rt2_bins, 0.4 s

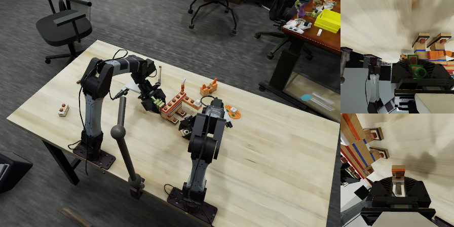R 282 -72 49, -1 65 -76, -32 -72 -62, 31. L 324 79 85, -14 -66 -73, 98 -21 0, 31. Camera -382 -345 1064, 56 29 -78, 47 -88 0

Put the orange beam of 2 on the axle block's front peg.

0 129 130 129 129 53 187 254 128 128 128 128 128 128 255
